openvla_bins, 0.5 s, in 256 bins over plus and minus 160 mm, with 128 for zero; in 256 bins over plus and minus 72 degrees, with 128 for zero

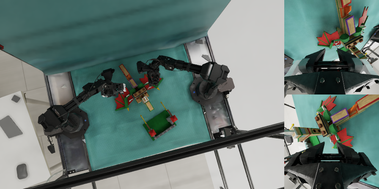R 48 -79 1354, -26 55 79, -11 -83 55, 46. L -147 -4 1341, 34 27 90, 93 -24 -28, 46. Camera 1495, 1 -12 -99

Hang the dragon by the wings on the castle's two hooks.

138 121 156 125 155 144 182 142 145 146 143 141 145 181
